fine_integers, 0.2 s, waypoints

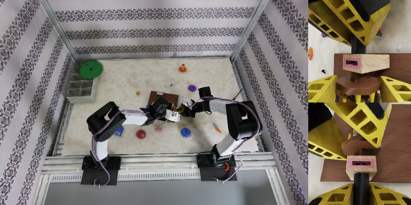R 285 -135 52, 16 78 -61, 98 -21 -1, 15. L 292 -79 57, 50 -60 -62, -70 15 -70, 44. Camera -177 22 957, 50 0 -87, -2 -100 -1
28482,-13451,5173,-18672,-15067,-9149,1538,29175,-7933,5651,-14845,23077,-13118,4419

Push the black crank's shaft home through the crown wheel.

28698,-12656,5173,-18832,-15127,-9377,0,29596,-6941,5651,-14813,22961,-13186,3394
